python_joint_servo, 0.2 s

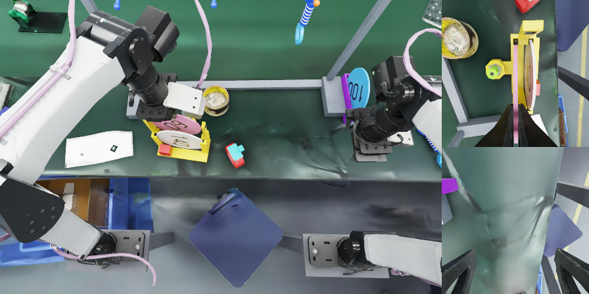R joints 0 87 65 -67 0 88, 258 -311 120, 1 -1 -100, -100 -3 -1, 75. L joints -27 105 99 -81 9 71, 301 129 184, -3 -17 -99, -99 14 1, 4. Camera 55 3 715, 30 2 -95, 2 -100 -2
right.servo_j([-0.002, 1.520, 1.129, -1.174, 0.006, 1.541])
right.gripper.move(0.075)
left.servo_j([-0.467, 1.835, 1.719, -1.410, 0.164, 1.241])
left.gripper.move(0.004)

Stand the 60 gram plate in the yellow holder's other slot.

right.gripper.move(0.076)
left.servo_j([-0.467, 1.832, 1.710, -1.401, 0.164, 1.241])
left.gripper.move(0.000)
